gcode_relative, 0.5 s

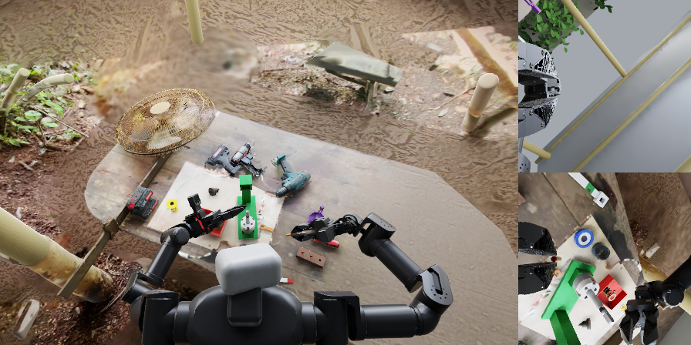R 363 -182 169, 10 76 -64, 82 30 49, 7. L 436 26 250, 9 -84 54, -69 33 64, 25. Camera -123 -17 1357, 55 -2 -83, 0 -100 2

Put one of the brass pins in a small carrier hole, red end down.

T1 G91 G1 X25.8 Y61.1 Z39.4 A19.5 B-2.6 C-5.5 S0.0
T2 G91 G1 X0.0 Y0.0 Z0.0 A0.0 B0.0 C0.0 S25.2
